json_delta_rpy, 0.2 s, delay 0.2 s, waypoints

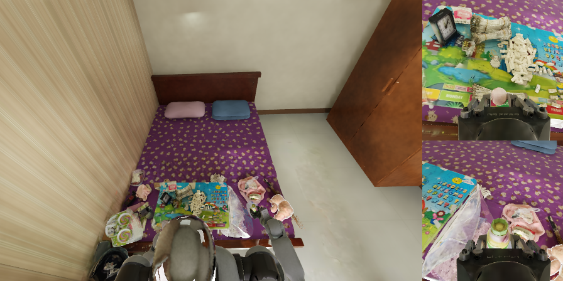R 419 -356 363, 71 14 -69, 29 -95 11, 43. L 359 153 349, 59 -19 -78, -1 -97 23, 32. Camera -95 -66 1607, 70 -2 -72, -6 -100 -3

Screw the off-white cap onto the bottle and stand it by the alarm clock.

{"right": {"position": {"x": 32.3, "y": 111.9, "z": 7.6}, "rotation": {"roll": -5.1, "pitch": -3.2, "yaw": 21.9}, "grip": 0.00}, "left": {"position": {"x": 35.3, "y": -42.5, "z": 21.9}, "rotation": {"roll": 1.8, "pitch": -1.0, "yaw": 1.6}, "grip": 0.00}}
